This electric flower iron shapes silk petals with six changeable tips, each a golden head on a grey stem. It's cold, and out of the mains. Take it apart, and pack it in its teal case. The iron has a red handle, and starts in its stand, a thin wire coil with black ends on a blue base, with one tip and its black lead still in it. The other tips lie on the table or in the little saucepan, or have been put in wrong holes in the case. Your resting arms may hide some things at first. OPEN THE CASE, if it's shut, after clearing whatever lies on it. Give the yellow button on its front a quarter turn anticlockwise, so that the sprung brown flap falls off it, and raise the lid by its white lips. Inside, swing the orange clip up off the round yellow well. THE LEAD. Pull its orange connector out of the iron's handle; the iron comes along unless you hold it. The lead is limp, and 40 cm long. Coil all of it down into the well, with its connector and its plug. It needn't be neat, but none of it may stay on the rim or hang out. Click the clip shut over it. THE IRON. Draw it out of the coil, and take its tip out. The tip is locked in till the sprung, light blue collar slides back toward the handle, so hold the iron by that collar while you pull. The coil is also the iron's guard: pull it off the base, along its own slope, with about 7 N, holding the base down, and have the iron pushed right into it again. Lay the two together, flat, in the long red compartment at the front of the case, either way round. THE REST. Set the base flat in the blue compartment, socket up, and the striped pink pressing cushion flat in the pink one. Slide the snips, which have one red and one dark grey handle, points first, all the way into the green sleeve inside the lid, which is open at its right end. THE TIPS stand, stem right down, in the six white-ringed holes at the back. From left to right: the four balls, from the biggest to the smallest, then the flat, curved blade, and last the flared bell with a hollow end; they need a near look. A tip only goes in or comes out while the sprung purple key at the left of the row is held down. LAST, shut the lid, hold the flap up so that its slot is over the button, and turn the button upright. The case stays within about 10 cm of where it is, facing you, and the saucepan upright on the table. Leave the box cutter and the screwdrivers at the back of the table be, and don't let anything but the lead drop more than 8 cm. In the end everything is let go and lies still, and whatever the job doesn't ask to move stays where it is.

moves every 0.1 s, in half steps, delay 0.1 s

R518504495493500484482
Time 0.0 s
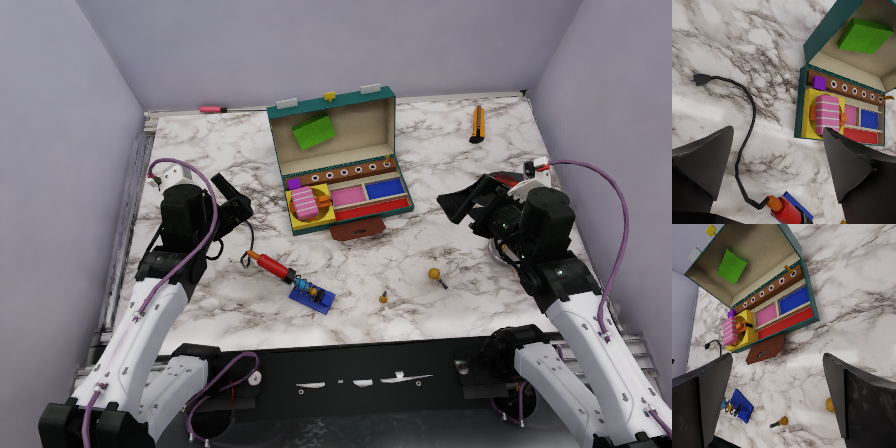C561 R560669359466535588580560507091 L441679362497550587583453530090

R535506490488498469482
R555496490485498455487
R566480494487498449500
R570478491486498445500
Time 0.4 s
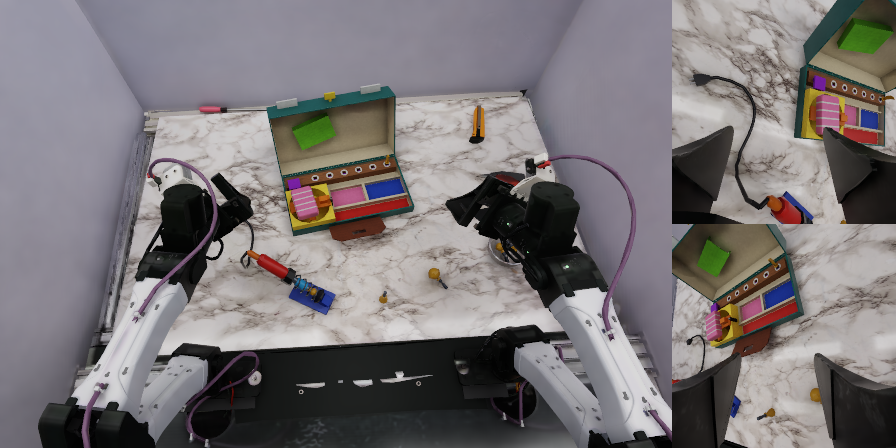C561 R565670358471543585586551503073 L441679362497550587583453530090

R569486487482498443500
R553496487485498453500
R553498487485500457500
R551498487487500459500
